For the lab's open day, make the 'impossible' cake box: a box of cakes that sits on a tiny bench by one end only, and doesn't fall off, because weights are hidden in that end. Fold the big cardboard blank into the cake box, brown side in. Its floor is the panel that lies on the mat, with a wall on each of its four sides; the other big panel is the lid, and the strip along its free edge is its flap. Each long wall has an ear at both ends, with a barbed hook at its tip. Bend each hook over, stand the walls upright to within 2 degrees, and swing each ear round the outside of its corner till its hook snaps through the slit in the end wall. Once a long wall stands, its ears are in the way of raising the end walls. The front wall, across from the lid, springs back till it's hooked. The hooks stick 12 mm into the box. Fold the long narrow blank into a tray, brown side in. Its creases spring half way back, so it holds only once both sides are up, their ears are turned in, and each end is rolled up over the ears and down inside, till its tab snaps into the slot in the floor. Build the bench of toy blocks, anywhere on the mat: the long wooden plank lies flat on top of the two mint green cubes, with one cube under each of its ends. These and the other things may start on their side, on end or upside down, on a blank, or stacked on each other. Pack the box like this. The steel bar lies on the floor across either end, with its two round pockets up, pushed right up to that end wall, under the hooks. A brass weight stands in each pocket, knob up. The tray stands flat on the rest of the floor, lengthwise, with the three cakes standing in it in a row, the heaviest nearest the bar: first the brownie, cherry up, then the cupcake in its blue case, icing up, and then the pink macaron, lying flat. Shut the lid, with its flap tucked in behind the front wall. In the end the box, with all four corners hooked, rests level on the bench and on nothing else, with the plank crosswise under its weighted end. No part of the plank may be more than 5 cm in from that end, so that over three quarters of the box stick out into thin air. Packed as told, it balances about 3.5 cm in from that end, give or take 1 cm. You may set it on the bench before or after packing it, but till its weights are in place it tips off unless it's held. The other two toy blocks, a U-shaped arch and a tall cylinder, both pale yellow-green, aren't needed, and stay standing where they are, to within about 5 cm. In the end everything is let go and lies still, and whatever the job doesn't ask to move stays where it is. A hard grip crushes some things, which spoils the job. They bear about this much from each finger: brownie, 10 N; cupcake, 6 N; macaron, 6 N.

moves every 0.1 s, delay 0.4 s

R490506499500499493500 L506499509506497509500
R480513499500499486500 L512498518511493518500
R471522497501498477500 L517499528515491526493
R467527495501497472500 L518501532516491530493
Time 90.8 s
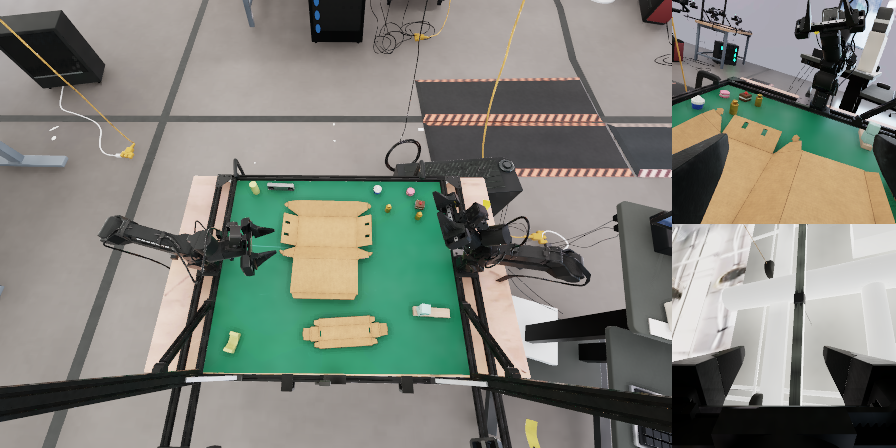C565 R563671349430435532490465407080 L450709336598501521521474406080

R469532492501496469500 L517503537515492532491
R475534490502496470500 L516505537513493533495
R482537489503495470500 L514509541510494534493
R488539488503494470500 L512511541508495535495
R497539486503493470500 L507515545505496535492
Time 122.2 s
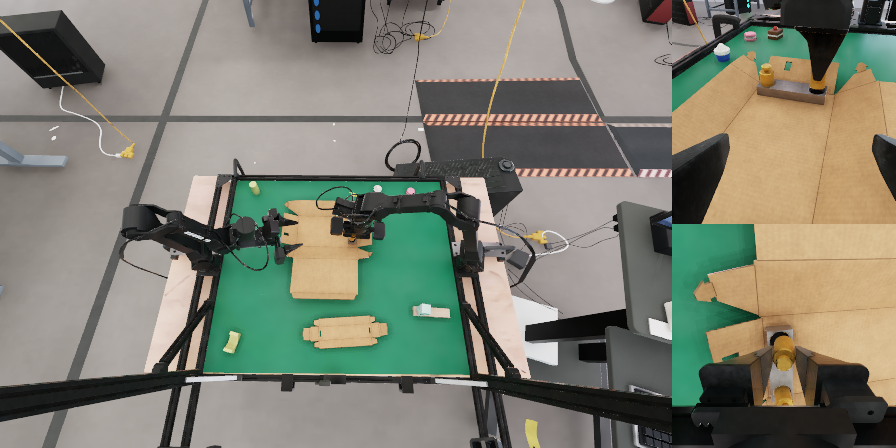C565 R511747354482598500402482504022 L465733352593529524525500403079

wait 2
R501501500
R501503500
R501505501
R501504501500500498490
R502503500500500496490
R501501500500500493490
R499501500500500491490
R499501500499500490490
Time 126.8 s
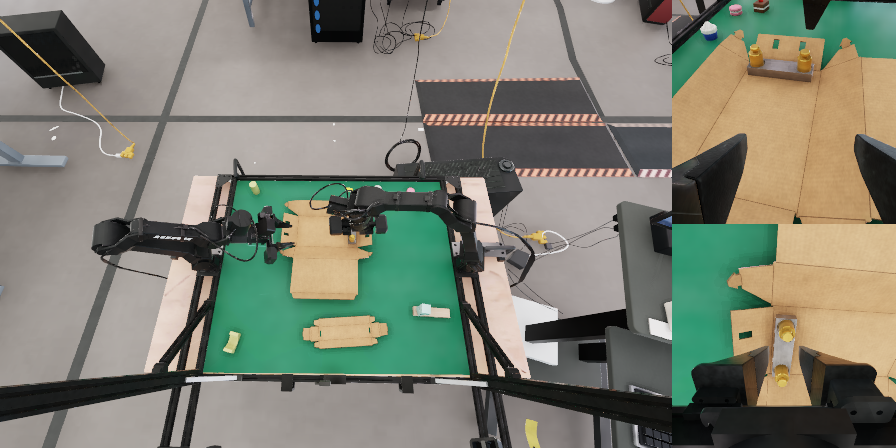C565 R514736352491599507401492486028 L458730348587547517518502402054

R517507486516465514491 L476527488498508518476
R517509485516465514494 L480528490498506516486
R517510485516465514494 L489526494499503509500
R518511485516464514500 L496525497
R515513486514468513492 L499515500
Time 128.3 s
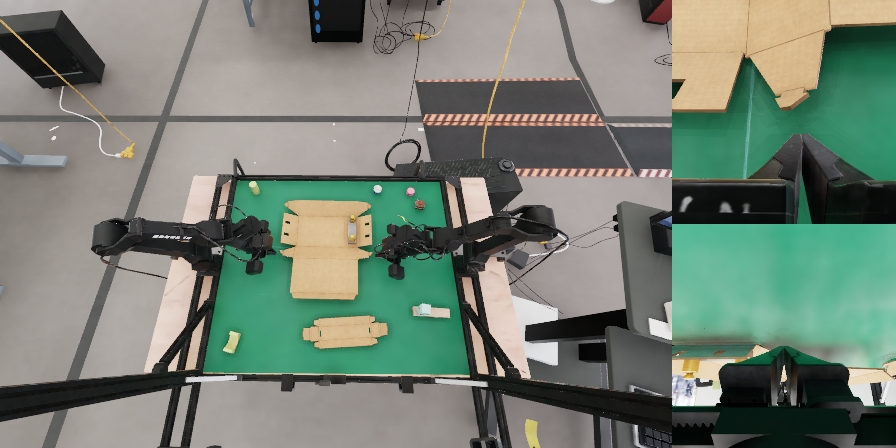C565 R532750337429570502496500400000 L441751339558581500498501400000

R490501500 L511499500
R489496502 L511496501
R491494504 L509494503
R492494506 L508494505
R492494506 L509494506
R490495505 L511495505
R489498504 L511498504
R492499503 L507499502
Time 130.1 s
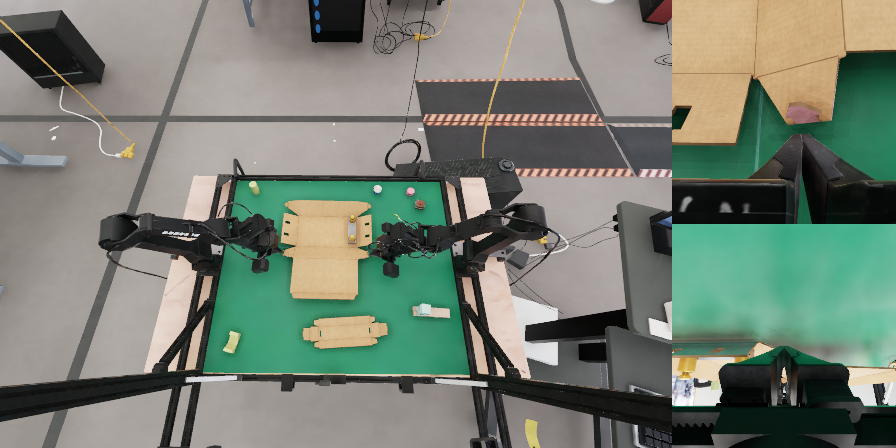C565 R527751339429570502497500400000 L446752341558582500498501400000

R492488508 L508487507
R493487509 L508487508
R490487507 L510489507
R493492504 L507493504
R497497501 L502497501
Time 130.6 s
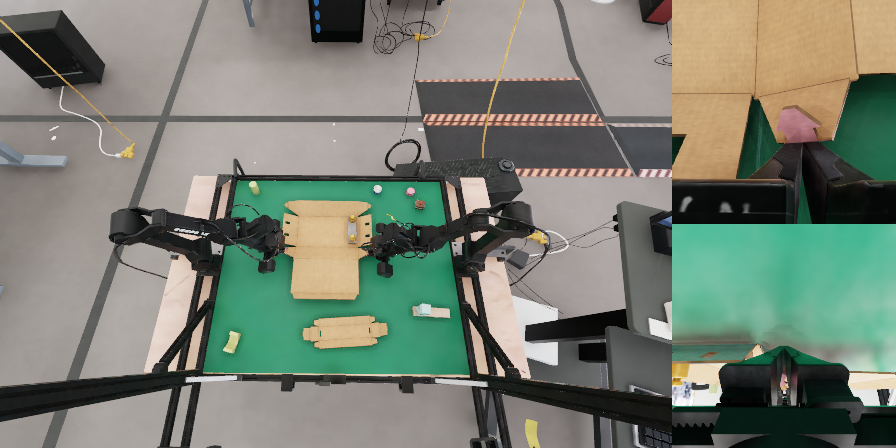C565 R523752340429571502496500400000 L450752342558582500499500400000

hold
hold
R499487500 L500488500
R499475500 L500476500
R501462504 L500463504500500498500
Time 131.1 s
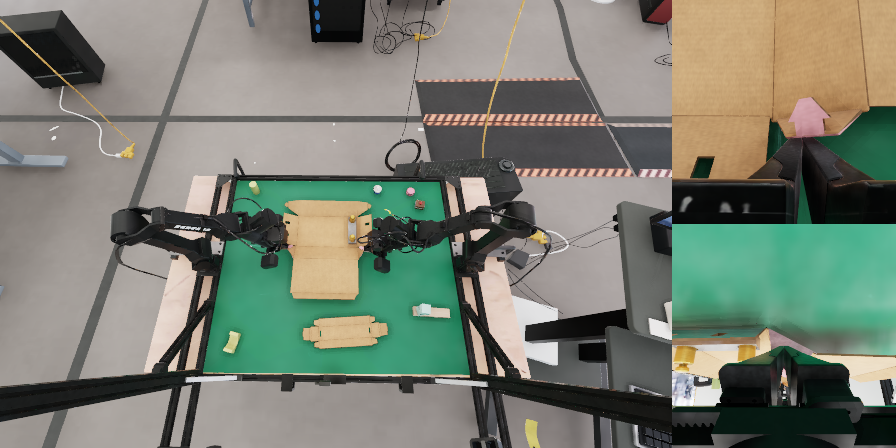C565 R520748342429571502496499400000 L453749344558582500499500400000

R503457507 L498457507
R510475531 L493475531500500497500
R516496554501500500500 L488496554500501495500
R520510564 L485509565500501493500
R519512562 L486510563500501493500
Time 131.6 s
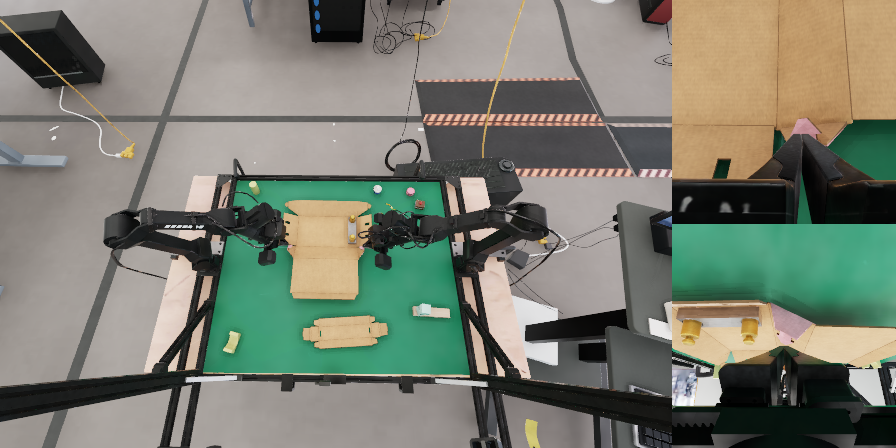C565 R520735344429571502496500400000 L453736346559581500499500400000

R518517561 L486516561500500494500
R518520561 L486520561500500494500
R514520547 L490520547500501495500
R510520535 L493519535500501496500
R504522517 L497521517
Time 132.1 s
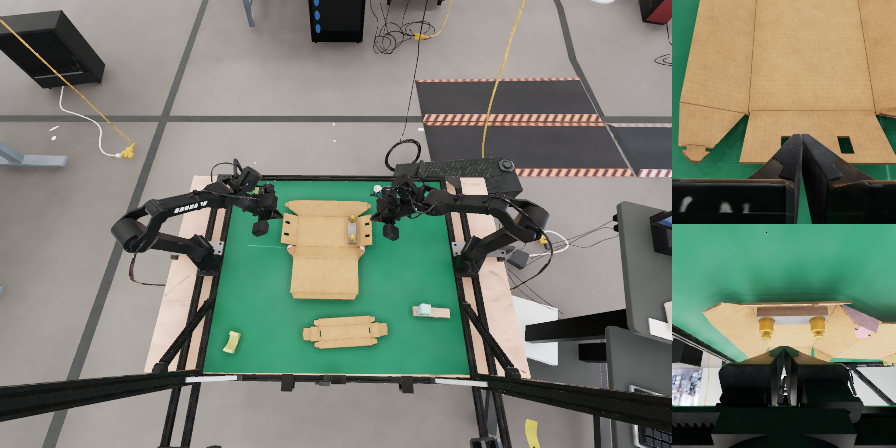C565 R529738373429570503496500400000 L446738375567575499499499400000

R501523506 L498523508
R500515500 L500515500
R500505500 L500505500
hold
hold
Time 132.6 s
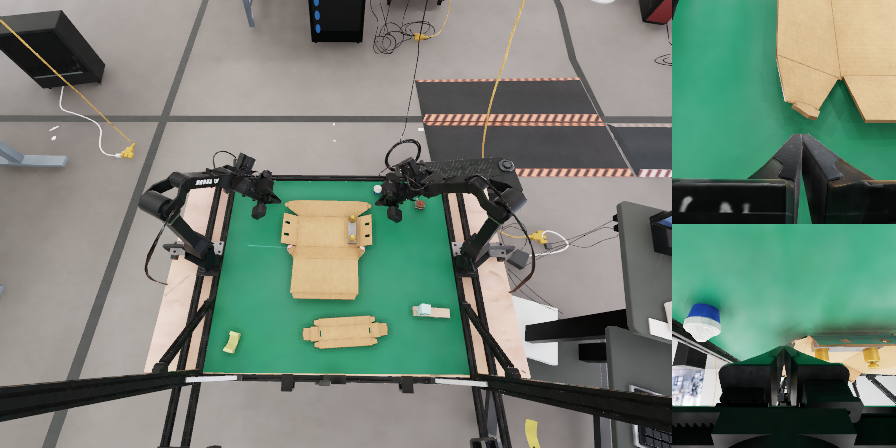C565 R534747388429570503496500400000 L442748390571571498498500400000

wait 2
R495499500 L505500500
R490499500501500500500 L510500500
R489497499 L511497498
R491496498 L508494497
R492495495 L507494495
R492494495 L508494495
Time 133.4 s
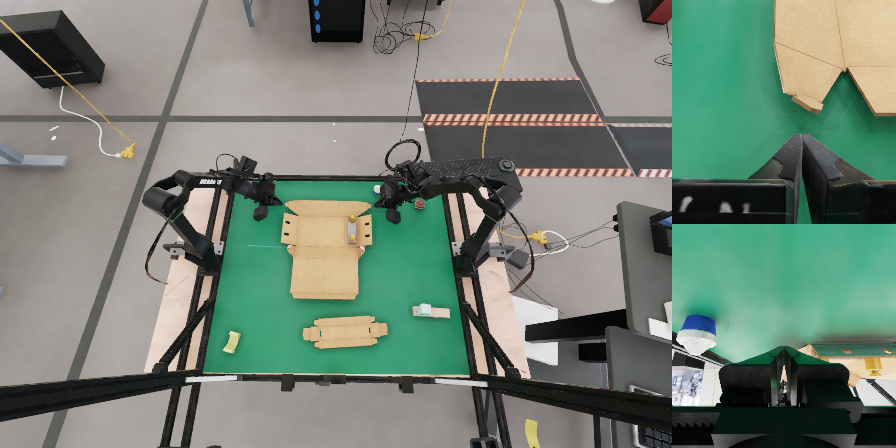C565 R532749388429570502497500400000 L443751390571571498497500400000

R490496495 L510496495
R489497496 L511497496
R493499498 L507499497
R498500499 L502500499
R507502503 L493501502
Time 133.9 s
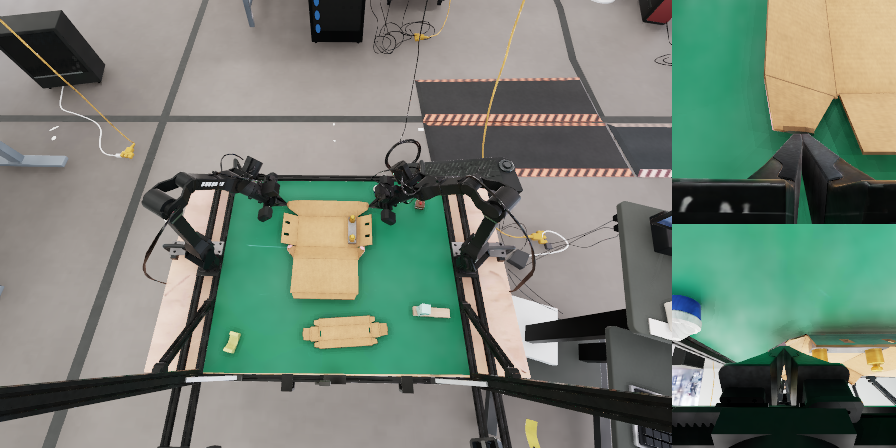C565 R528747386429570503497501400000 L448748388571571498498499400000

R513503505 L486503505
R511509503 L489509504
R505514500 L496514500
R498514499 L502515498
R495512499 L505512499
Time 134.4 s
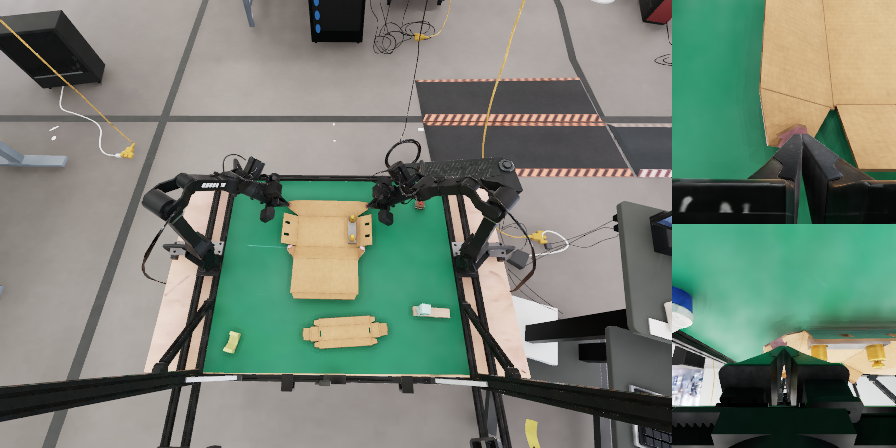C565 R527747386429570503496500400000 L449748388571571498498499400000

R489506500 L511506499
R486501500 L514501499
R488493497 L511494496
R493489493 L507489493
R493488492 L507488492
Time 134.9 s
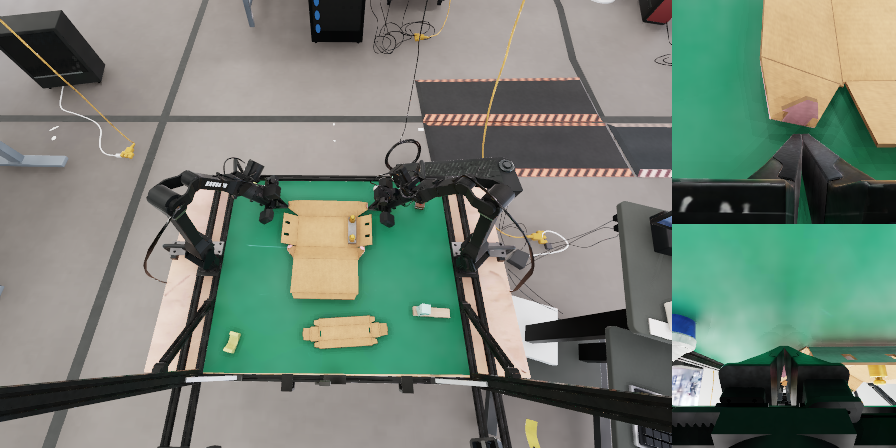C565 R527752386429570503497501400000 L448753388571571498498500400000

R490488493 L509489491
R493493496 L506493495
R498497499 L502498498
hold
hold
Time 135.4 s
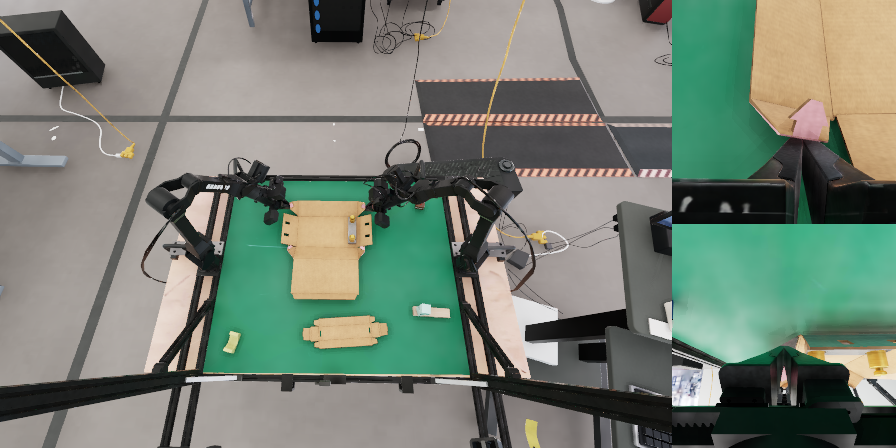C565 R522749384429571503497501400000 L453750386571571498498500400000

hold
R508496500 L491495501
R517491499 L482490500
R521491483500499498500 L478489483501499502500
R520492467499499496500 L479492464500499504500
R516502457499499495500 L482503454499499505500
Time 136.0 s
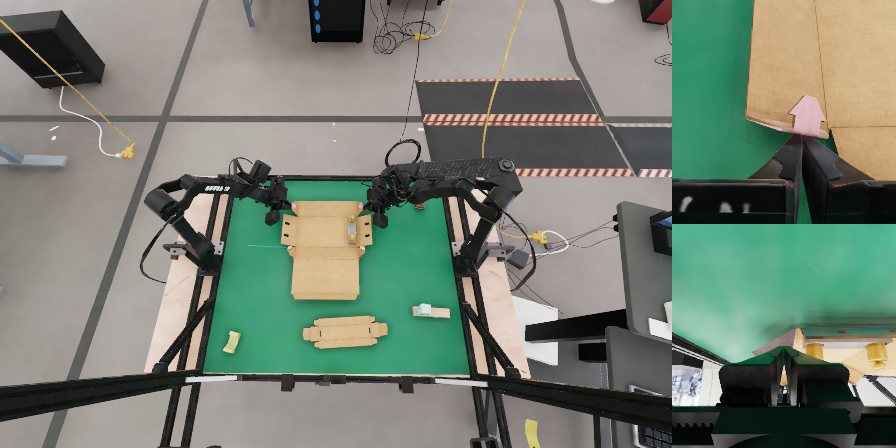C565 R522747383429570503496501400000 L453748385571571498498500400000

R513512455499499494500 L484512452500498506500
R508517466500499496500 L489517464500499505500
R505516480500500497500 L493517478
R503509493 L497508492
R501504497 L499503497
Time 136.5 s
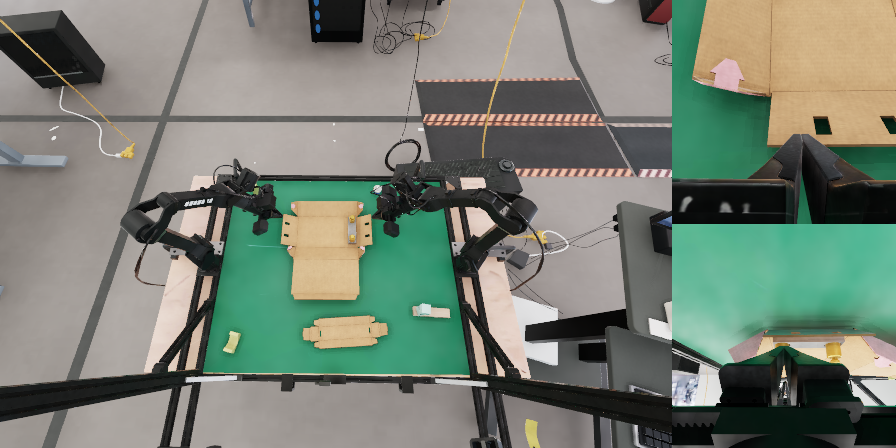C565 R530745370433574502498500400000 L444746371567574499499500400000

hold
hold
hold
hold
hold
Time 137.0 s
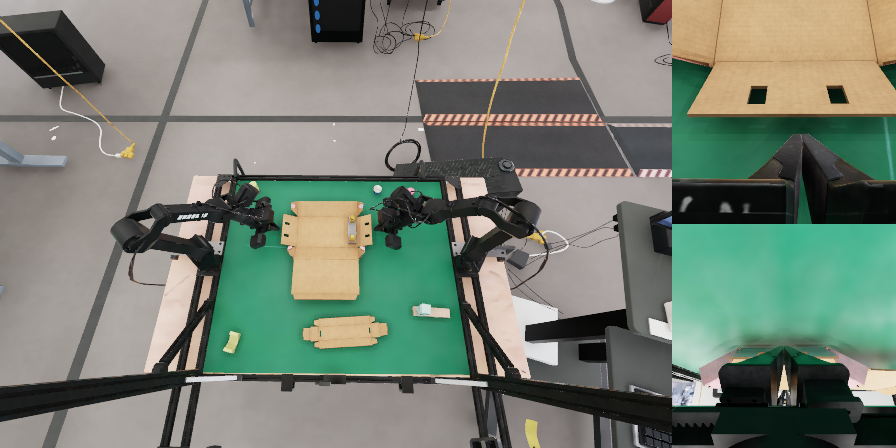C565 R532749363435576501499501400000 L442750363564576500500500400000

hold
R493502501 L507502500
R485504500 L515503501
R482492500 L518493501
R483482500 L517483500
R480480501 L520481500
R478483501 L522483500
R479487501 L520489500
R482492501 L517493500
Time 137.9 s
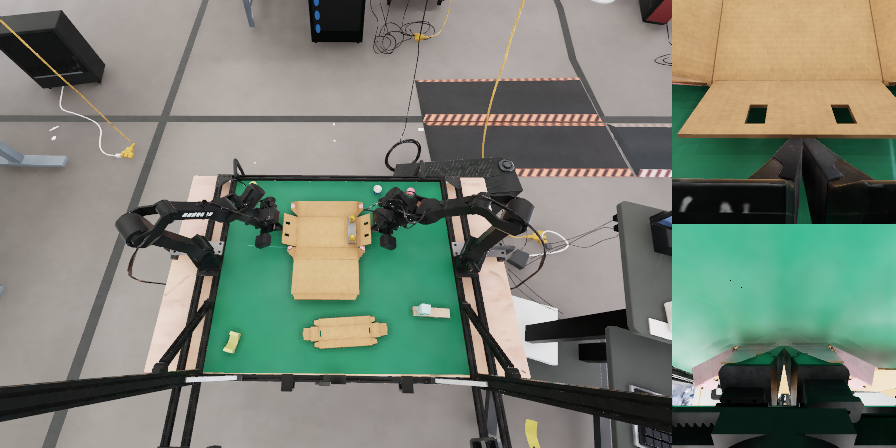C565 R526748363436577501498500400000 L448749363564577500500500400000

R486495500 L514496500
R489496500 L511497500
R494498501 L506498500
R497498500 L503499501
R499498500 L502498501
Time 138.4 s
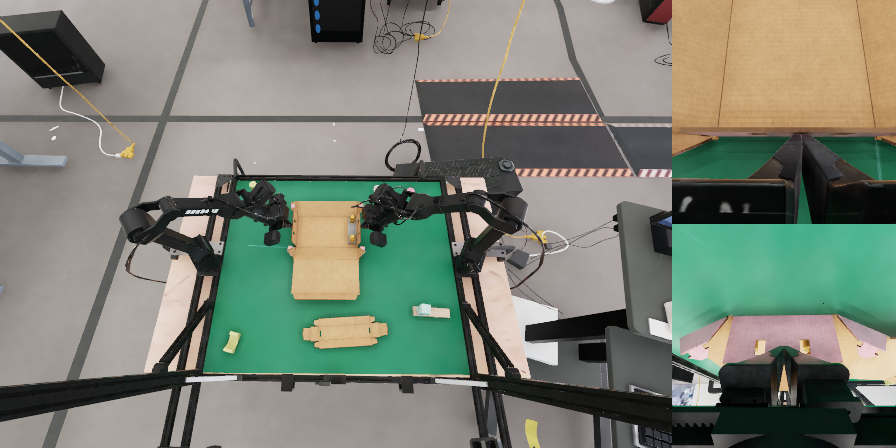C565 R518743363436577501498500400000 L456744363564577500500500400000

R499498500
R499498500 L501498500
R499498500 L501498500
R499498500 L501499500
hold
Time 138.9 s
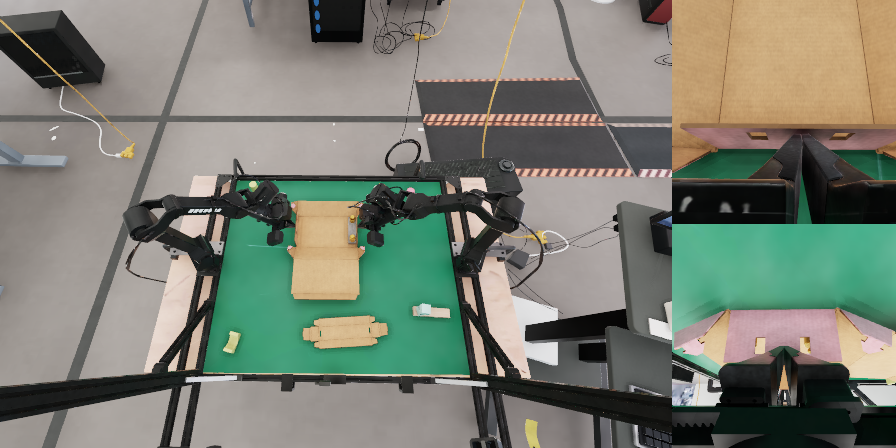C565 R516743363436577501498500400000 L458744363564577500500500400000

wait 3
R507491499 L496489500
R514480498 L492479500
R508480477504500499514 L497478499497491503514
R498487455509501497507 L504481499493482507509
R489493438513502495507 L516488498489471511518
R487495435514503494500 L522495498487466513512
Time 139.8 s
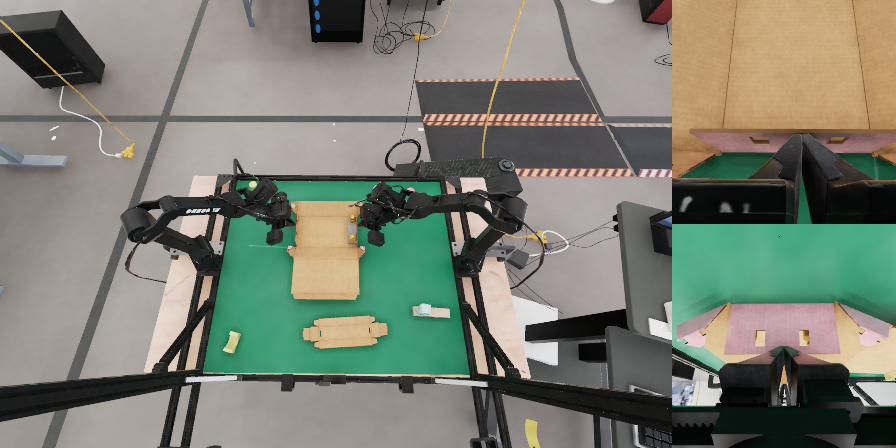C565 R517740363435576502498500400000 L458740363564576500500500400000

R485496433514503494507 L525501497487464513521
R485497434514502495505 L524501498487464513515
R485499433514502495508 L524503498486464514522
R485500434515502494506 L524504497486463514515
R486501436514502494508 L524507497487463514521
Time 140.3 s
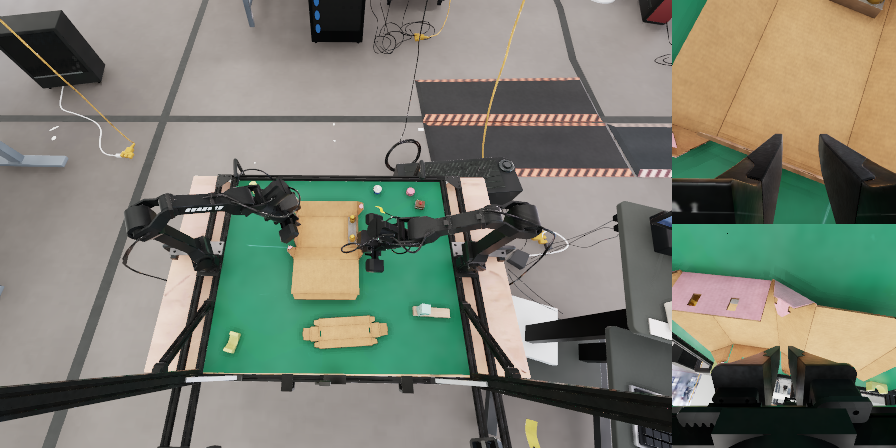C565 R513733333441579518498521402010 L465733363547587513547488412026

R486502437514502495506 L524508496487464514514
R491511460509502497500 L523510496486465514521
R496521483505501498500 L523511496486464514515
R498516498 L517516497490474510513
R500506500 L511519498494484506506
